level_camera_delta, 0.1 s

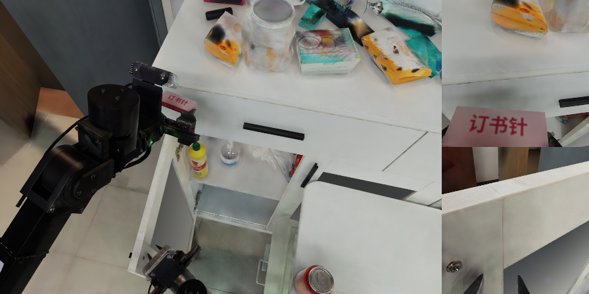R -166 738 128, -71 25 66, 68 -2 73, 24. L -91 425 339, 35 45 82, 92 0 -40, 70. Camera 788, 0 86 51, 100 0 0

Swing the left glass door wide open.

R456495501503491505501 L500500500500500500486
